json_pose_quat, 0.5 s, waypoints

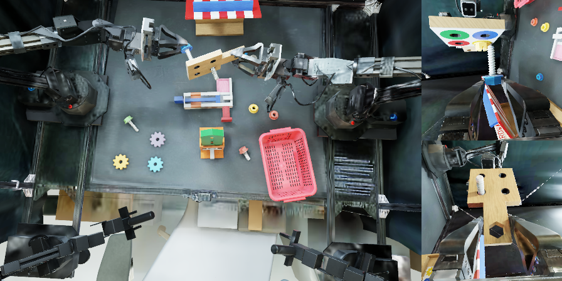R 46 -61 316, 4 100 6, -2 -6 100, 38. L 82 78 293, -6 -97 -22, -7 22 -97, 25. Camera -311 -21 1048, 18 1 -98, 6 -100 0
{"right": {"position": [0.046, -0.061, 0.316], "rotation": [0.024, 0.008, 0.685, 0.728], "gripper": 0.038}, "left": {"position": [0.082, 0.078, 0.293], "rotation": [0.045, 0.011, -0.780, 0.624], "gripper": 0.025}}

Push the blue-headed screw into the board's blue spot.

{"right": {"position": [0.045, -0.058, 0.315], "rotation": [0.022, 0.007, 0.686, 0.727], "gripper": 0.021}, "left": {"position": [0.080, 0.074, 0.303], "rotation": [0.064, -0.008, -0.777, 0.626], "gripper": 0.012}}
